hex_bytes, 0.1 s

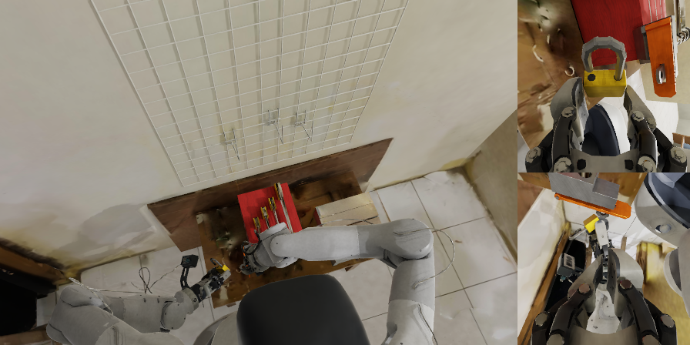R -44 1220 228, -37 93 -3, 47 16 -87, 3. L -127 1347 225, 64 48 60, 64 -76 -7, 43. Camera 1481, -1 91 41, 100 1 0

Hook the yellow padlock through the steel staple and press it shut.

800800800800800800FD87FC81A7F47A27E88E0FFF
